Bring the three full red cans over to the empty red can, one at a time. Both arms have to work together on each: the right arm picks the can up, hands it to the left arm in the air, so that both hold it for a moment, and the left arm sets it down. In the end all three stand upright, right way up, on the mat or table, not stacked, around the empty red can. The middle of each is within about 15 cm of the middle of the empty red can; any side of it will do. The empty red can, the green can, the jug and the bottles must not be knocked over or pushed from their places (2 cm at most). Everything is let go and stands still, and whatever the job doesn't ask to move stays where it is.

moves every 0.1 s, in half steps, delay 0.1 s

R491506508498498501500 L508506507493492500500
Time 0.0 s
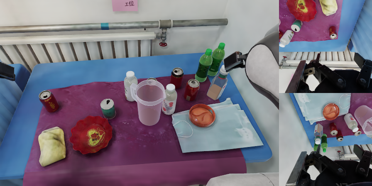C550 R576608361496588547400497497087e570566212 L393605351496586550400500491088e421566202

R481510516497496499500 L520512514487484498500
R461522532493492500500 L536522525472468496500
R440530549490486499500 L547528537461456493500
R419540568485482497500 L552526546451446487500
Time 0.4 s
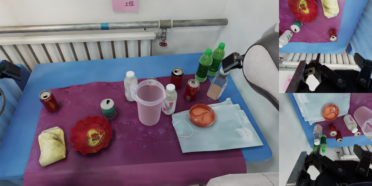C550 R574610362496589546400498495087e571564214 L397608351493589544402501482088e422563206

R404546581480478498500 L556526556446440483500
R396546591476474498500 L553526559445438477500
R394546596473472497500 L553524559446436471500
R394548601472470496500 L552522558449436465500
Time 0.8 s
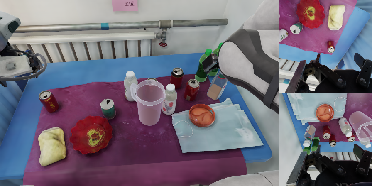C550 R562618370493593537401499484087e574554227 L405613356490598518411499454088e426550224

R394548601472468496500 L552520553452436461500
R394548601473466493500 L553516550457436458500
R394548601473464493500 L553514548459436457500
R395548598472464491500 L554514545464436454500
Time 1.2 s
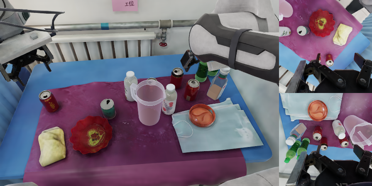C550 R547626382492597524405500469087e573542251 L413618362506600494431500428088e423541247

R393548595471462489500 L556512544465438451500
R394546592472464488500 L555512542470438448500
R392548593472464488500 L552512541473438446500
R395554589474466487500 L550512542479436445500
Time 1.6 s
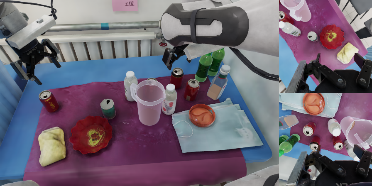C550 R533634393496599510411501453087e566539275 L422622368533593485457501410088e419539262

R401562588475466489500 L551512540482436446500
R411576582477468488500 L554514540488436444500
R422588576479468487500 L554520540491436445500
R440594560483472487500 L555526542498434445500
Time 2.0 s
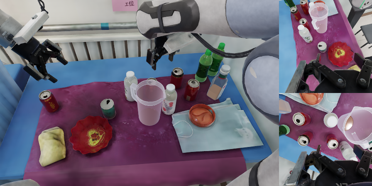C550 R520644404502600498420500440087e557543297 L431624375563578493488500401088e415539268

R458594550486476487500 L555528542501434446500
R475578536491482489500 L551528540504438451500
R486560527495488491500 L550528534507444457500
R492540518498490497500 L540520525509456467500
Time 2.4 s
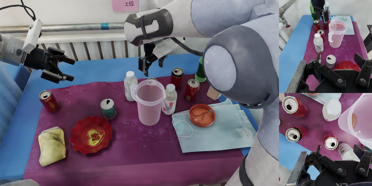C550 R513659409507599491426499433087e550550312 L440629383581557516520499402088e415539269

R496526516501492497500 L535516517509466476500
R496518514502494499500 L525506511510476485500
R498514513503494498500 L518500508510482489500
R498508513503494498500 L511496503509488495500
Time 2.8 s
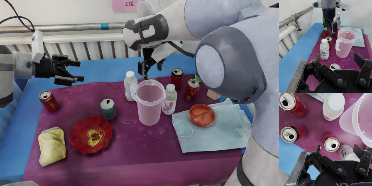C550 R512665410508599490427499432087e549553315 L445632387584545531536497407088e415539269

R497504511503494498500 L506494499506492499500
R499500510 L503492498504494500500
R498498508 L503490498505496501500
R498498508 L502490496505496501500
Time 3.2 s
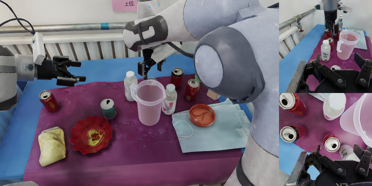C550 R512666410508599490427499432087e548553316 L446633387584543534538497408088e415539269

R498498508 L502490496505496501500
R498498508 L504492495
R499498505 L503492494
R500500504 L501496495
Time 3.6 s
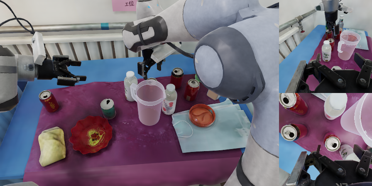C550 R512665411509599491428500431087e548553316 L446632388583543535540499408088e415539267

L498498497
hold
hold
L498500504
